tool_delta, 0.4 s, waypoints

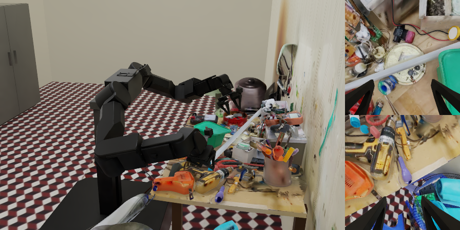R 129 657 1244, 41 86 32, 77 -14 -62, 53. L 327 648 1857, 38 88 -29, -74 10 -67, 87. Base. Camera 818, 0 34 94, 100 0 0

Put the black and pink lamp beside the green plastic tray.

R500500500500500500501 L542502650500518525501 B500500501
